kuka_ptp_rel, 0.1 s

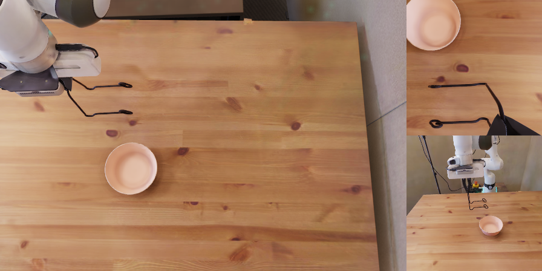R joints -25 -4 2 -116 0 113 22, 501 -212 173, 3 1 -100, 0 -100 -1, 5. Camera 815 85 954, -23 0 -97, 4 100 -1

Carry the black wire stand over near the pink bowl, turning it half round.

PTP_REL {A1 -0.13, A2 0.55, A3 -0.18, A4 -0.17, A5 -0.02, A6 0.49, A7 1.14}
GRIP(0.0)
